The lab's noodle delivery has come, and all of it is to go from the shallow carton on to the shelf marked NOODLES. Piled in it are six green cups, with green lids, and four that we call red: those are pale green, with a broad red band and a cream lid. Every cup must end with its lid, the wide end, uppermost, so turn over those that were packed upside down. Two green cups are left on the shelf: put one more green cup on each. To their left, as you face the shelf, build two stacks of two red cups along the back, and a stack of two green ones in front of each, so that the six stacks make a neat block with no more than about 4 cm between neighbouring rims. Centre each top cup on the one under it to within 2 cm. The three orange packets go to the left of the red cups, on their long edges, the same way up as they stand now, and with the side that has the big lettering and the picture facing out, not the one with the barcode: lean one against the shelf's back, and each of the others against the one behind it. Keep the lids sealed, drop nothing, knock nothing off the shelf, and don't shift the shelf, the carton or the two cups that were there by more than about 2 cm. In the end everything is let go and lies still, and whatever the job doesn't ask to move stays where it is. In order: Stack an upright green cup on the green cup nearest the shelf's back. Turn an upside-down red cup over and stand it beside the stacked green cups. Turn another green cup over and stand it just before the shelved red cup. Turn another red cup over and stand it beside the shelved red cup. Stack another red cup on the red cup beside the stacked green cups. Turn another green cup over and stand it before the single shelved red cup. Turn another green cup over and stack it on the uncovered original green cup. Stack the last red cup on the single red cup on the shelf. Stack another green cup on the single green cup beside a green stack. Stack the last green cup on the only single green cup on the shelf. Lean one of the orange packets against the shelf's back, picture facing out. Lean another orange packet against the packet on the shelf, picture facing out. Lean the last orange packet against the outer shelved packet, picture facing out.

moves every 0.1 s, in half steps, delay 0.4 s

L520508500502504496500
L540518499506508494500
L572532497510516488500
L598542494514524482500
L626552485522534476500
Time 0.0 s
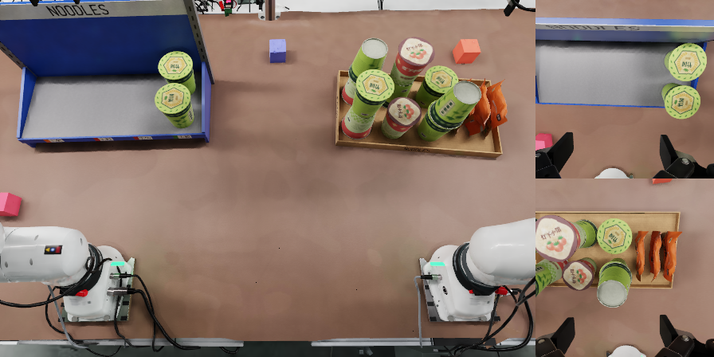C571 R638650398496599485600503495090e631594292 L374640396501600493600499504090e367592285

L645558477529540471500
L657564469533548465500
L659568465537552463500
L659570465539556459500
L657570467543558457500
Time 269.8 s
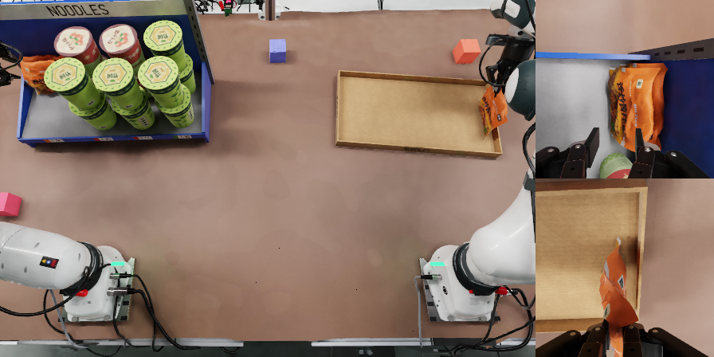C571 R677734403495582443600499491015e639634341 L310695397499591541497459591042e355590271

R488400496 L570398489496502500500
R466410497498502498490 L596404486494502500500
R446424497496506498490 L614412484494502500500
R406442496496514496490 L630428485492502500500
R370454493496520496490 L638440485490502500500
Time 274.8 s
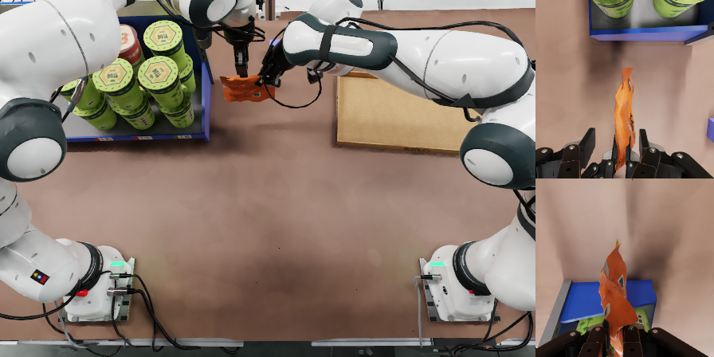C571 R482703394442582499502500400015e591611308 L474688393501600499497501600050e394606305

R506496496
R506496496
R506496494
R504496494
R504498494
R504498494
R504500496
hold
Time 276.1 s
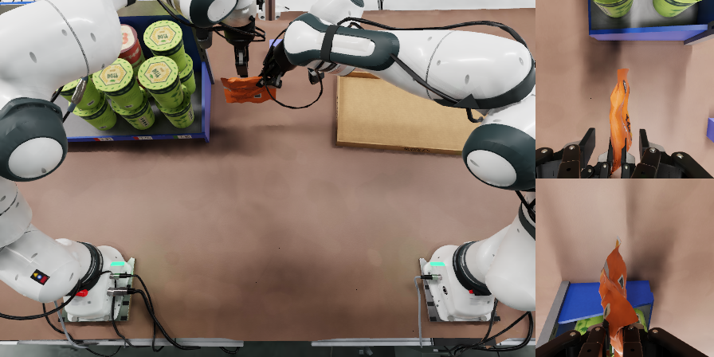C571 R482703393443582498503499400015e592611307 L474688393501600499497501600050e394606305

L500536500
L502552500
L502562498
L500554496
L496544494
L494534494
L494528494
L492524494
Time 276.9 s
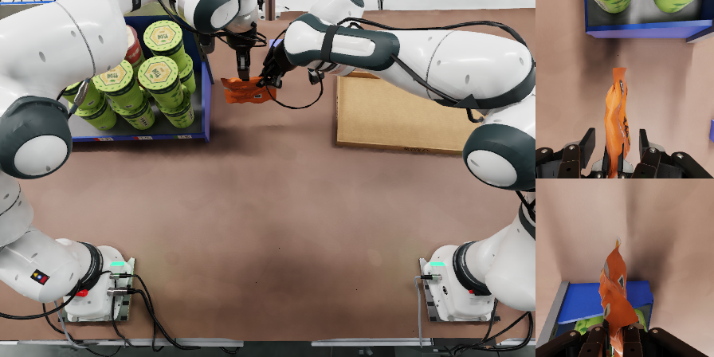C571 R482703393443582498503499400015e592611307 L475694394501600499497501600050e395607306

L492522494
L492524496
L492524496
L492522496
L492518496
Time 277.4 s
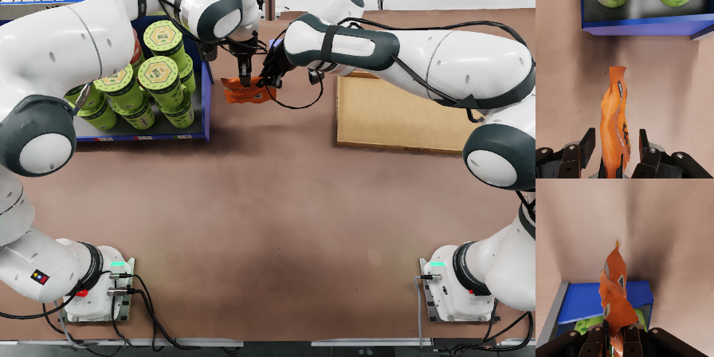C571 R482703393443582498503499400015e592611307 L475700394501600499497501600050e395608308

L492512496
L492508498
L492506498
L492506498
L492504496
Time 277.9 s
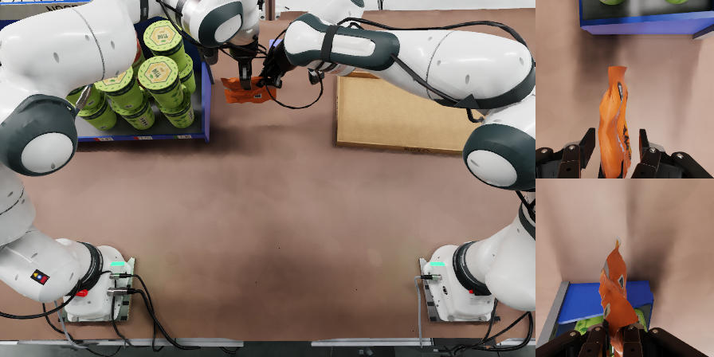C571 R482703393443582498503499400015e592611307 L476703393501600499497501600050e396609308

L492502496
L492498498
L494494498
L494492498
L496494498
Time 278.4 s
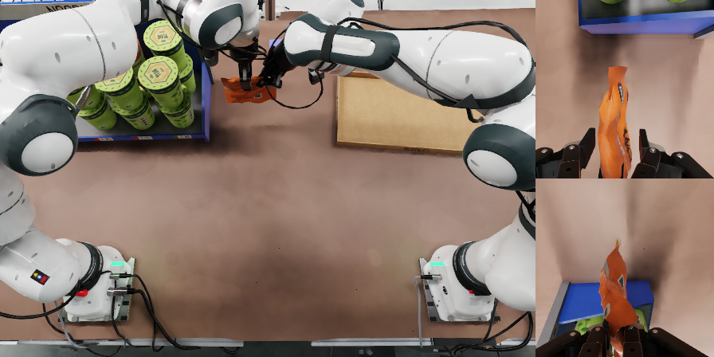C571 R482703393443582498503499400015e592611307 L475704393501600499497501600050e396609308

L496496498
hold
hold
hold
hold
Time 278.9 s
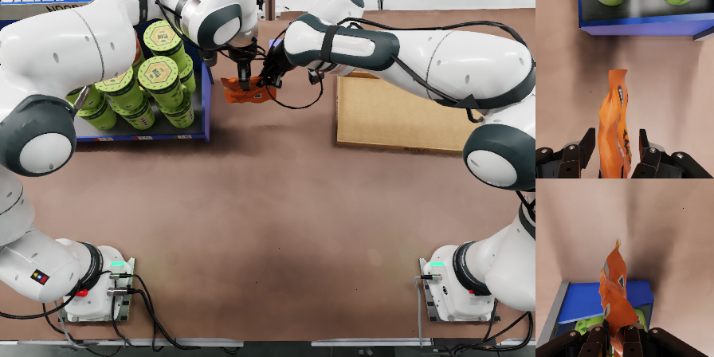C571 R482703393443582498503499400015e592611307 L475704393501600500497501600050e395608307

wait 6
L504500500500502500460
L504500500500502500460
L504500500500502500460
L504500500500502500467
R498502496 L502500502500500500481
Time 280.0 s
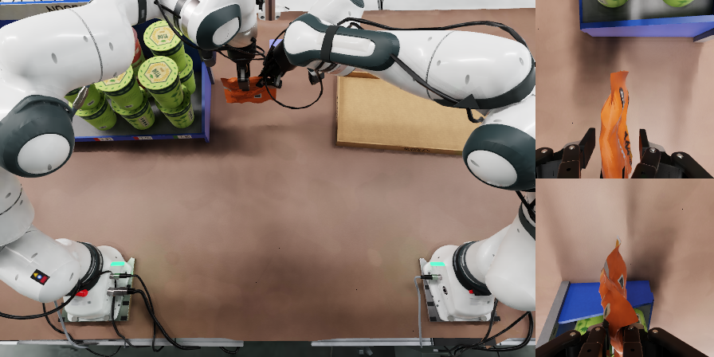C571 R482703393443582498503499400015e592611307 L474704393500600500497500600050e395608307

R498502496 L502500502500500500485
R498502496 L502500502500500500485
R498502496 L502500502500500500485
R498500496500498500536
R498500496500498500536
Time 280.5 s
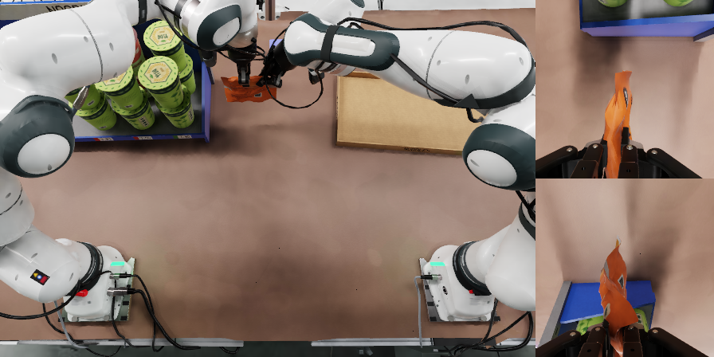C571 R483703394443582499502500400015e592611307 L474704393500600500497500600015e395608307

R498500496500498500536
R500502498500500498525
R518484504500500498513 L486498502
R532466507 L472496501
R552436507 L456486499
R570410503 L446476495
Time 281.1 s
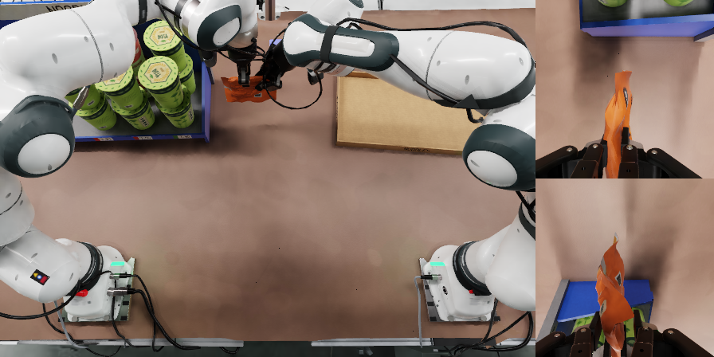C571 R482702393442582498503500400044e592610307 L474704393500600499497501600015e395608307

R580390498 L446450491
R584380492 L450428485
R580394486498504496540 L460398479
R574410482498506496540 L469378473
R566432481498506496539 L477356476
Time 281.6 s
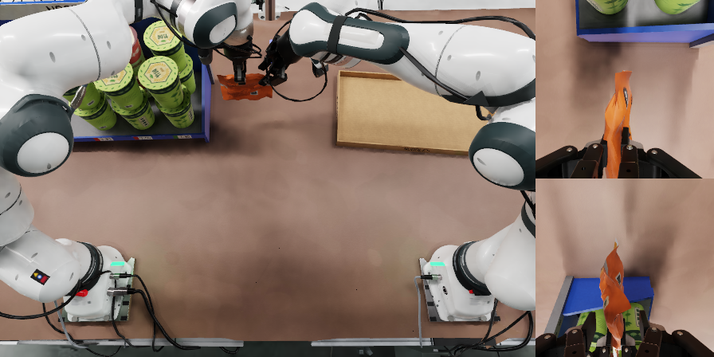C571 R485695395442581498504500400051e594609306 L471703395500600500497500600015e394607307

R558448483498506494526 L482342480494502498490
R546470485496506494514 L484338484494502496490
R536486487496506494500 L486338486492502496490
R528498489498506494500 L478352488492502494490
R526504489498506494500 L470362489492502494490
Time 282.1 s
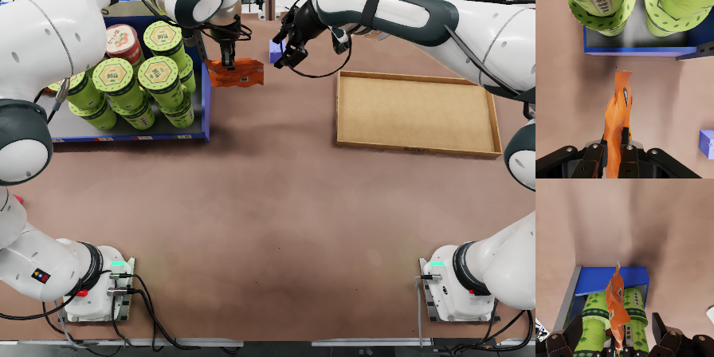C571 R494676395441581498506501400083e602602301 L465685395498600502497498600015e390603302

R524502488498506496500 L450378491492502494490
R524500490498506496500 L434388491492502494490
R520498490498506496500 L410398488492504494490
R516496492 L392406486492504492490
R508496492 L376420483492512492490
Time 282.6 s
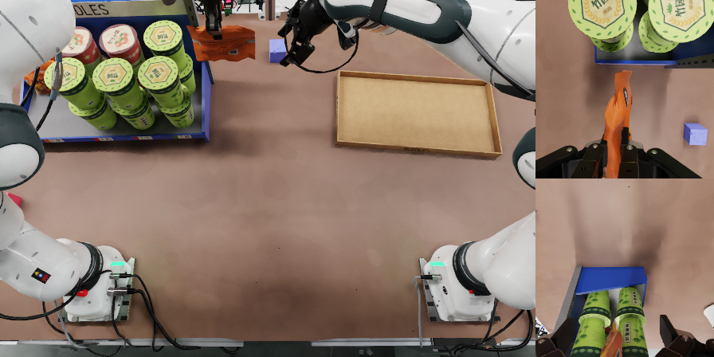C571 R497673395442581497505500400090e604601299 L460656394497600503496497600015e388601299

R502498496 L366432481492520492490
L358448479492534494490
R496502502 L356462475492546494490
R494504504 L357478471492556494490
R496502506 L357488469492564494490
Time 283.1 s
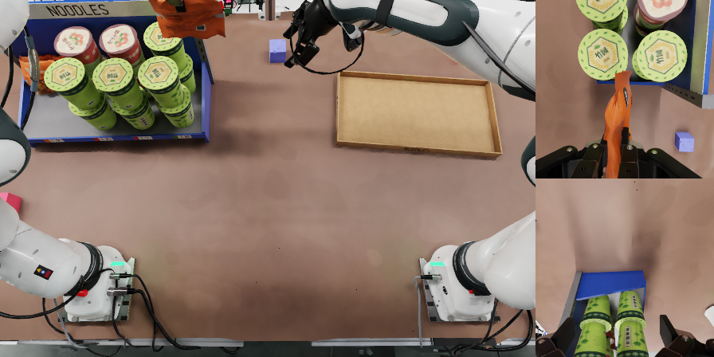C571 R500673394443582498503499400090e606599298 L440639397497600502499498600015e383598297

R496502506 L357496467492568494490
R496502506 L357500467492572494490
R496502506 L359504467492576492490
R496502504 L363504469494580492490
R496502504 L365506473494584492490
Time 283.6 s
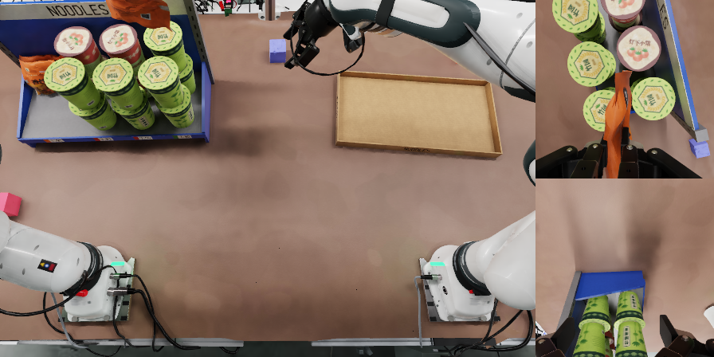C571 R500673393443582498503499400090e606599297 L410631398496600502530500595015e375595291

R496502504 L366508475496586492490
R496502504 L368512481496588492490
R498502504 L366516483498588492490
R498502504 L366522485498590492490
R498502504 L366526487500592492490
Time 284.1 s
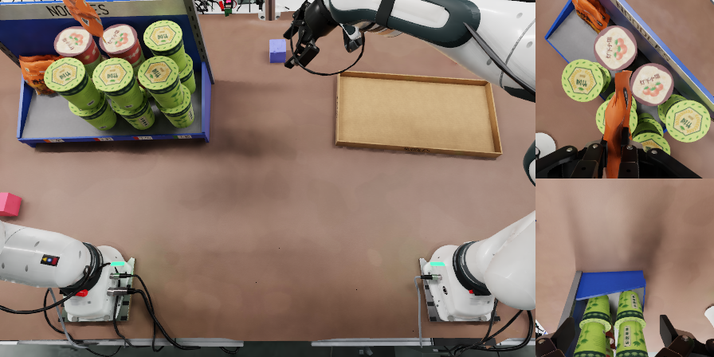C571 R500673393443582498503499400090e606599297 L379630397495600499572504569015e369592286

R498502504 L370538487500592494490
R498500504 L372546487500594494490
R498500504 L380560488500592494490
R498498504 L386570488500590494490
L404584490500586494490
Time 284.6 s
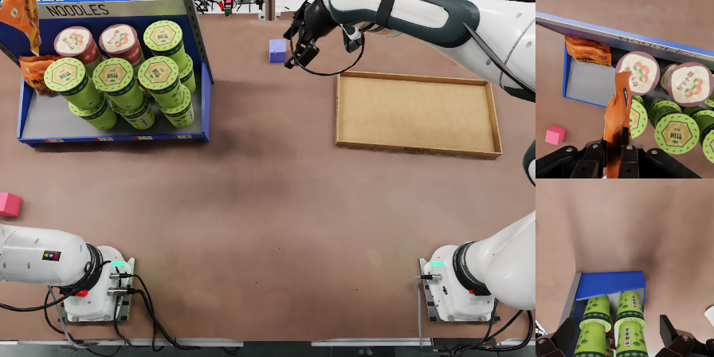C571 R500673393443582498503499400090e606599297 L349633397496600499598504519015e364592284

L418596492500582494490
L438610495500578494490
L452620497500576494490
L470634497500576494490
L484646498500576492490
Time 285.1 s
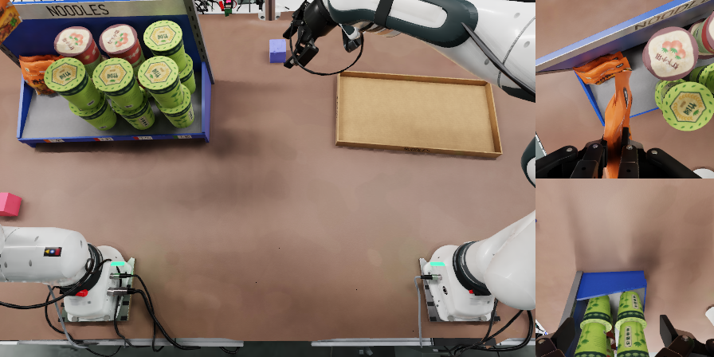C571 R499673394443582498503500400090e605599297 L324644397496600500592504461015e360592283

L496654496500576492490
L504658494500574492490
L508654494500570492490
L510648494502564490490
L510632494502554490490
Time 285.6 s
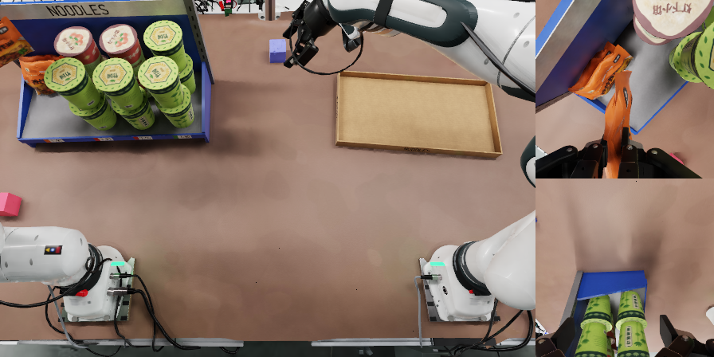C571 R499673394443582498502500400090e605600298 L312667397495600500562503421015e359592284

L506616494502544490490
L506596498502536492490
L506582502502530492490
L508568506504522492490
L510558510504518492490
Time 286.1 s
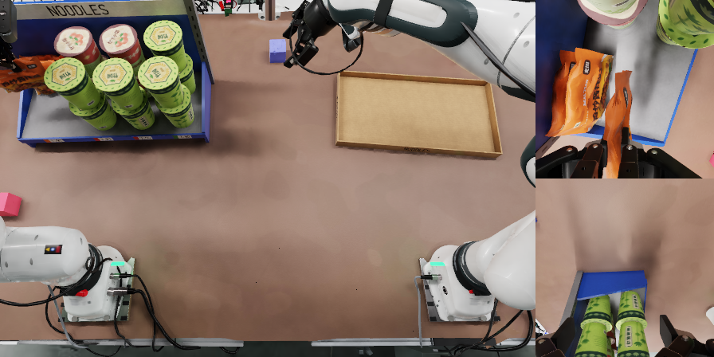C571 R499673394443582498502500400090e605600298 L311696397495600500523501403015e358594289

L510550512504510492490
L512542512502506492490
L512536512502502492490
L510532514502500492490
L510528516504500492490
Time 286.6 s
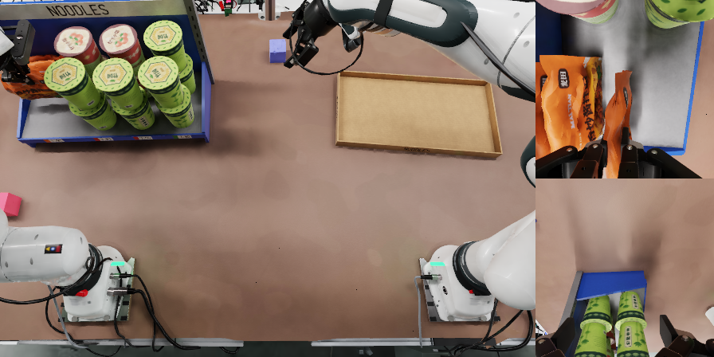C571 R499673394443582498503499400090e605600298 L311709398495600500506500400015e358596295

L510524516504500492490
L510516514504500490490
L508508510504498490490
L510506508502498490490
L510506508502498492490
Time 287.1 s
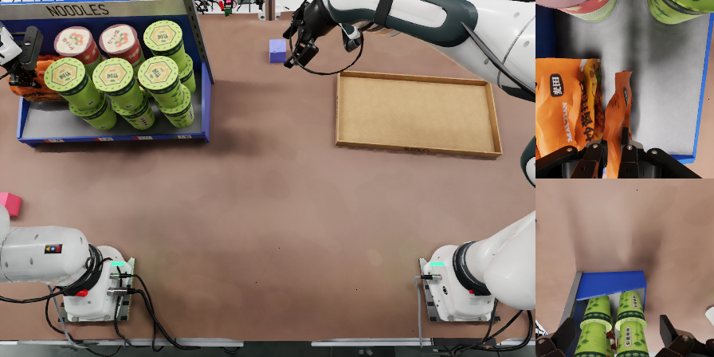C571 R499673394443582498503499400090e605600298 L311716400495600500503500400015e357598299

L510504508502498492490
L510504508502498492490
L508504506502498494490
L504502502
hold
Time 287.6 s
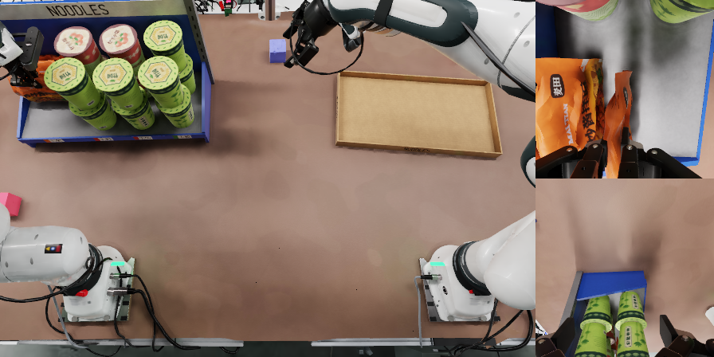C571 R500673394443582498503499400090e605600298 L311717401496600500503500400015e357598300

hold
hold
hold
hold
hold
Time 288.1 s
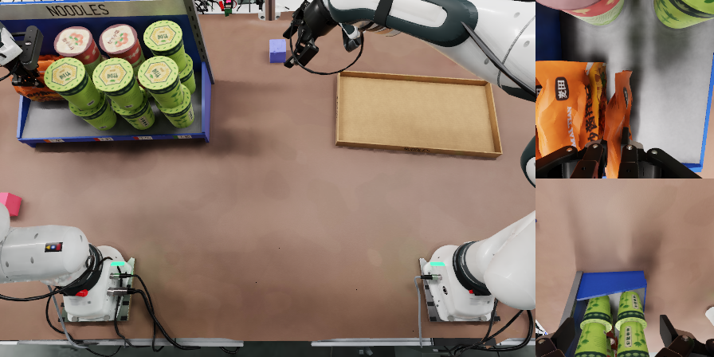C571 R500673394443582498503499400090e605600298 L312718402498600501504502400015e357599301

hold
L500500498500500500527
L500500498500500500527
L500500498500500500527
L500500498500500500517
L500500498500500500505
hold
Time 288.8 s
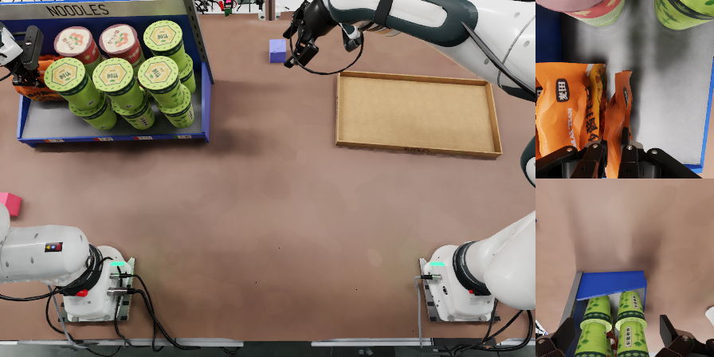C571 R500673394443582498503499400090e605600298 L312718402499600502504502400020e357599301

L500482498
L500466498
L500444496506500500500
L500428494512500500500
L500428476520500500500
L499436458526502501500
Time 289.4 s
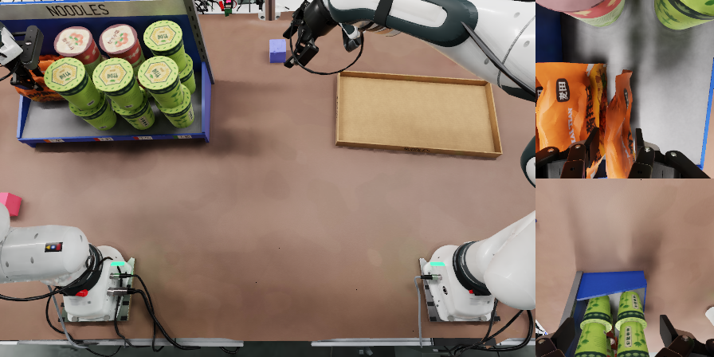C571 R500673394443582498503499400090e605600298 L312717402499600502504502400042e357598300

L499460436532502499500
L502480420534500499500
L504494410536500499500
L508500408536500499500
L512512420534500501500
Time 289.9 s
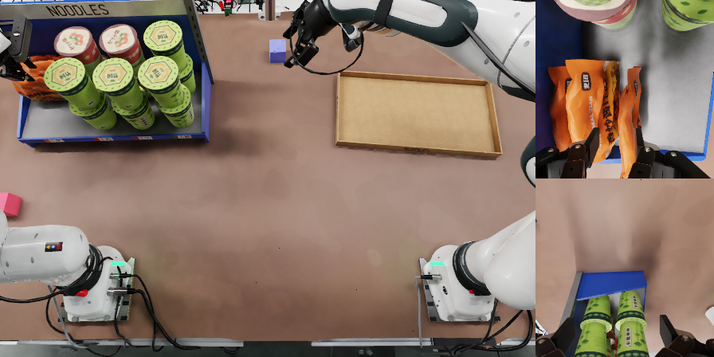C571 R500673394443582498503499400090e605600298 L311707403498599511503511401042e357595293

L511522430534500501500
L513542452524502500500
L515558470514502500500
L516558500506502500500
L512552524
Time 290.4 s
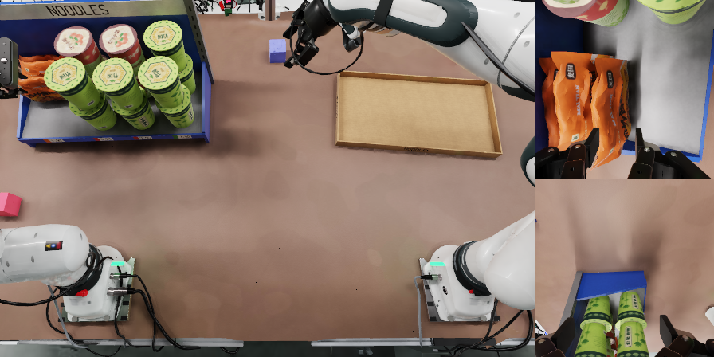C571 R500673394443582498503499400090e605600298 L308707392498595532504532405042e358591278

L503536552
L495522570
L490510582
L488504584
L492506574
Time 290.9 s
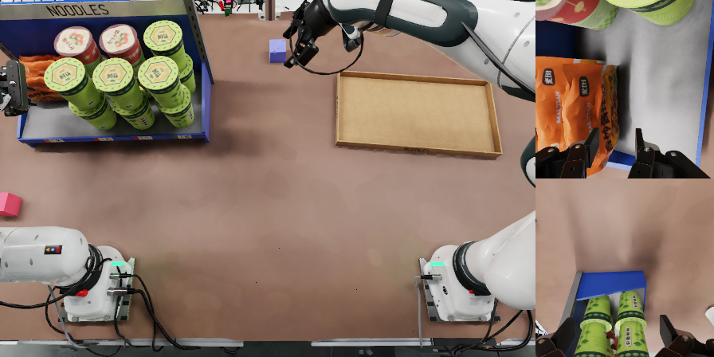C571 R499673394443582498503499400090e605600298 L311716388500592540504540409042e358591278

L497506566
L501506556
L503504548
L503504532
L506502522
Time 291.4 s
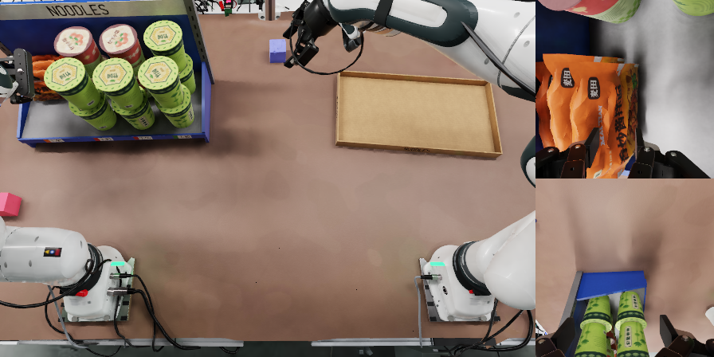C571 R500673394443582498503499400090e605600298 L309717399498591541503541409042e358593288

L506500516
L506500514
L506500514
L506500514
L506492498
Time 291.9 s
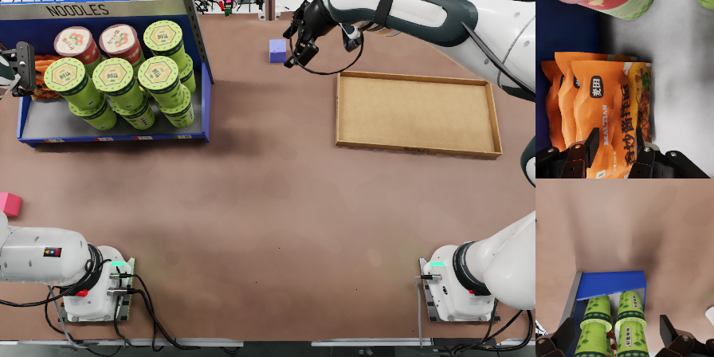C571 R499673394443582498503499400090e605600298 L309718405498592540501540408042e358595294

L506482482
L507464462
L507446440
L508416420
L512394402
L516386394500502498540
L518386392502502498540
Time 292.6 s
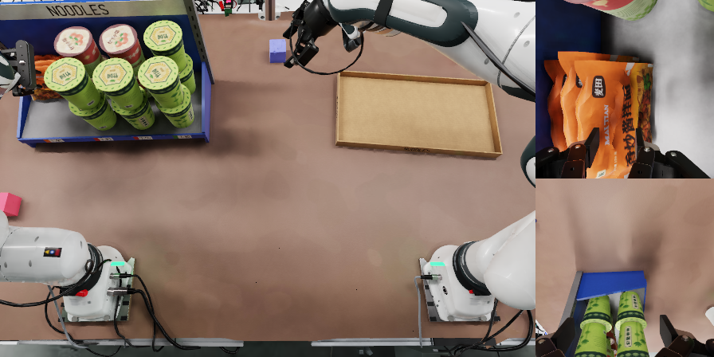C571 R499673394443582498503499400090e605600298 L309717405498592540503540408042e358595292

L516400398502502500540
L516418406500502500534
L515452428498502502522
L513478446498502504510
L511500462
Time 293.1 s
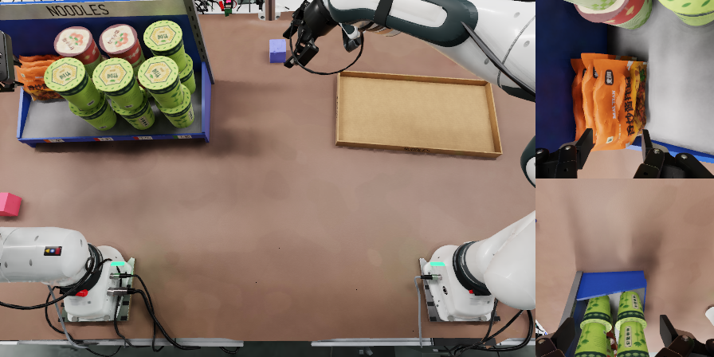C571 R499673394443582498503499400090e605600298 L308698396498591541504541409062e357591274

L507510468496502504500
L505510470496502506500
L503508472496500506500
L502504476
L502498482
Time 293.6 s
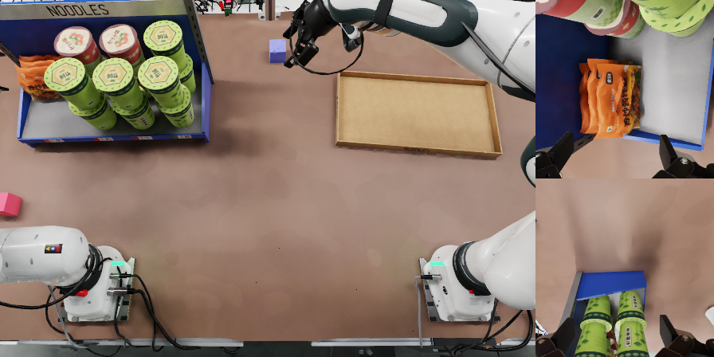C571 R499673394443582498503499400090e605600298 L310689389500591542504542409090e358590260

L502494488
L500494494
hold
hold
L498502504
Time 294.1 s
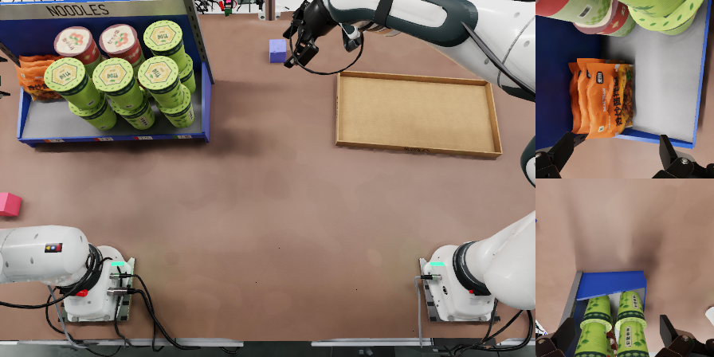C571 R499673394443582498503499400090e605600298 L310691386498592540503540408090e359590259

L498504504
L498504504
L498502504
L498502504
L498502504
L498504504
L498504504
L498504504
L498504504
L498502504
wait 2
L500498504
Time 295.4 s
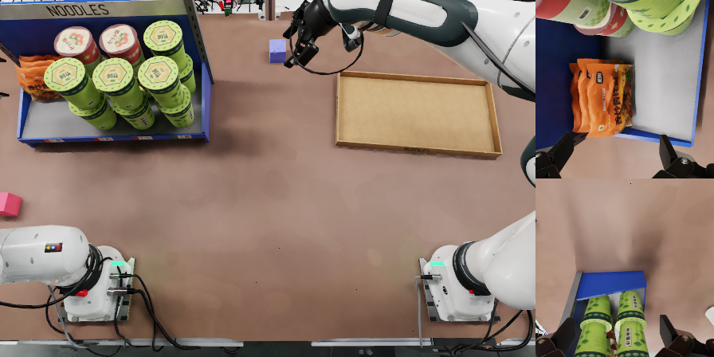C571 R499673394443582498503499400090e605600298 L310690385498591540503540409090e359590257

L500496504
L500496504
L500496502
hold
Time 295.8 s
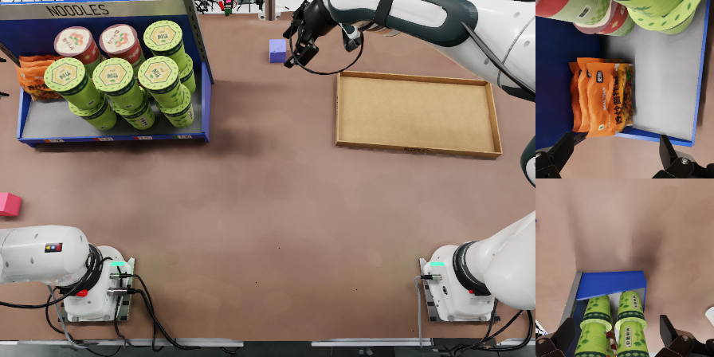C571 R499673394443582498503499400090e605600298 L310690386497591540503540409090e359590257

done
